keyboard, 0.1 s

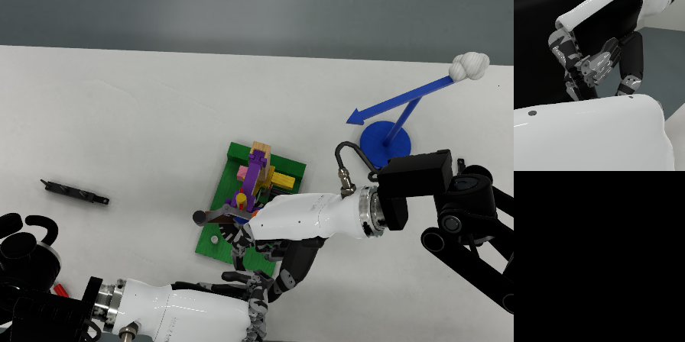R -2 638 54, -51 34 -79, -77 23 60, 32, tips -42 128 184, -42 178 195, -48 131 147, -67 136 137, -87 143 129. L -9 654 38, 49 83 28, 76 -24 -60, 21, tips 18 113 196, 17 170 199, 28 130 154, 49 134 148, 71 139 144. Camera 956, 0 96 30, 100 0 0

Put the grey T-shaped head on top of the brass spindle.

R> d1 x32 L> x21
